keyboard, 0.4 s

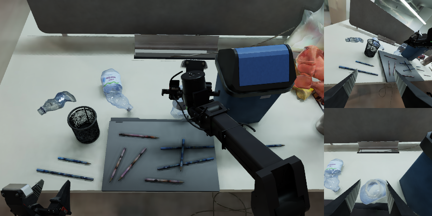R 101 689 573, -5 51 86, 100 7 2, 54. L -263 727 253, 25 18 95, 90 -40 -16, 88. Camera 856, 2 82 57, 100 -3 0

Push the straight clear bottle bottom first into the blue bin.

-
